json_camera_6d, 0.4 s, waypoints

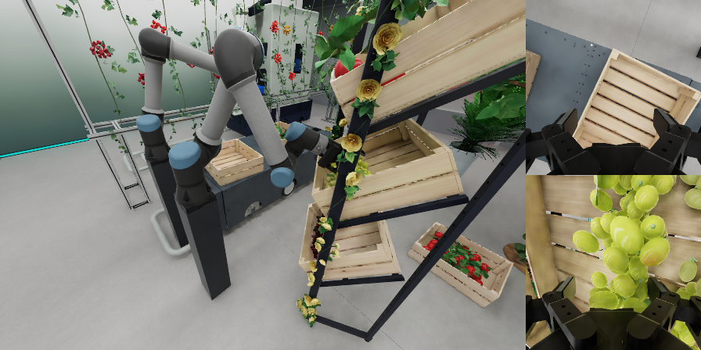R 370 -48 756, 90 40 19, -43 71 55, 85. L -110 -474 1326, 7 84 54, -49 51 -71, 85. Camera 835, 1 -83 -55
{"right": {"position": [0.370, -0.048, 0.756], "rotation": [-0.090, 0.574, -0.814, -0.435, 0.713, 0.550], "gripper": 0.085}, "left": {"position": [-0.110, -0.474, 1.326], "rotation": [0.871, 0.211, -0.444, -0.485, 0.507, -0.712], "gripper": 0.085}}

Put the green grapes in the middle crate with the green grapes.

{"right": {"position": [0.336, -0.070, 0.745], "rotation": [-0.089, 0.574, -0.814, -0.434, 0.714, 0.550], "gripper": 0.085}, "left": {"position": [-0.110, -0.475, 1.326], "rotation": [0.870, 0.212, -0.444, -0.487, 0.506, -0.712], "gripper": 0.085}}
